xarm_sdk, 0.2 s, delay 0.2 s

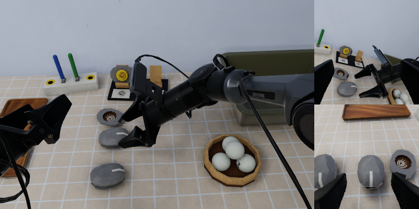R 393 106 54, -1 79 -61, 100 0 -2, 73. L 303 216 224, 92 -38 -7, -30 -82 50, 95. Camera 10 27 525, 70 1 -71, -1 -100 -2
right.set_servo_cartesian([392.7, 106.5, 54.3, -178.6, -52.3, 88.6])
right.set_gripper_position(623)
left.set_servo_cartesian([303.1, 216.2, 223.6, 98.6, -59.9, 59.9])
left.set_gripper_position(812)

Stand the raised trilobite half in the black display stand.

right.set_servo_cartesian([395.9, 110.2, 52.7, -179.9, -52.4, 89.2])
right.set_gripper_position(632)
left.set_servo_cartesian([299.4, 215.5, 223.6, 98.2, -59.9, 60.0])
left.set_gripper_position(823)
